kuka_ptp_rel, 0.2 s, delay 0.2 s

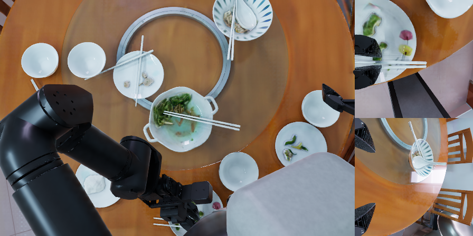R joints 18 -7 -29 -152 18 70 61, 377 -343 215, 79 21 -58, 26 -97 0, 92. L joints 78 155 17 -134 70 5 -2, 34 83 48, -49 -41 -77, -87 23 44, 13. Camera 169 123 1002, 19 -3 -98, -14 -99 0

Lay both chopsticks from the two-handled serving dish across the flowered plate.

L: PTP_REL {A1 -1.86, A2 -0.20, A3 0.18, A4 -0.85, A5 0.81, A6 0.17, A7 -0.85}
L: GRIP(16.9)
